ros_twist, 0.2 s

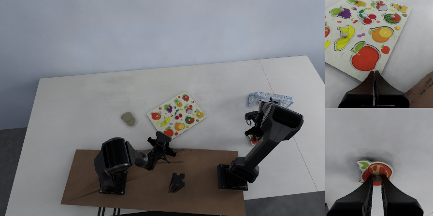R 186 -471 28, -31 -7 -95, 21 -98 0, 11. L 191 14 16, 61 -41 -68, -55 -83 0, 0. Camera -98 40 976, 46 -1 -89, -3 -100 -1

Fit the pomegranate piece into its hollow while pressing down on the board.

right_twist: {linear: {x: 0.021, y: 0.092, z: 0.095}, angular: {x: -0.06, y: 0.00, z: -0.19}}
right_gripper: {position: 0.000}
left_twist: {linear: {x: 0.000, y: 0.000, z: 0.000}, angular: {x: 0.00, y: 0.00, z: 0.00}}
left_gripper: {position: 0.000}
